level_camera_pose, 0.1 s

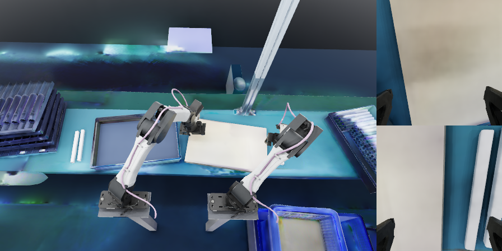R 482 1038 505, -14 94 31, 98 18 -12, 88. L 54 1052 571, 25 96 8, 96 -24 -14, 89. Camera 1141, 1 86 51, 100 -2 0
R621760376486594531598518488088 L514763393525596508596476486089

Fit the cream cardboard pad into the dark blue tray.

R614759376480596520596523485090 L514763393526596508596476486089
